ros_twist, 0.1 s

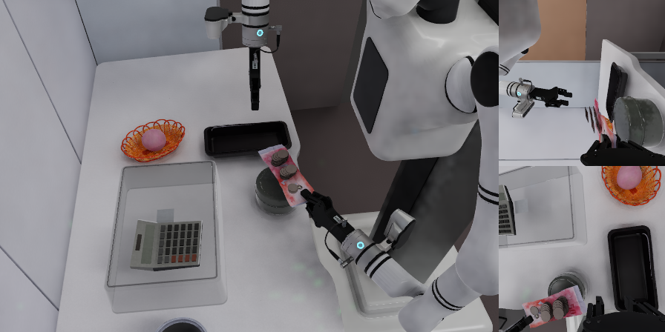R 275 -157 209, 1 24 -97, -6 -97 -24, 37. L 184 65 116, 52 -86 -2, 0 2 -100, 9. Camera 360 596 855, -6 -65 -76, -100 10 0

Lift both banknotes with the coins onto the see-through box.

right_twist: {linear: {x: 0.000, y: 0.000, z: 0.000}, angular: {x: 0.00, y: 0.00, z: 0.00}}
right_gripper: {position: 0.037}
left_twist: {linear: {x: 0.073, y: 0.001, z: 0.054}, angular: {x: -0.03, y: -0.02, z: 0.25}}
left_gripper: {position: 0.000}
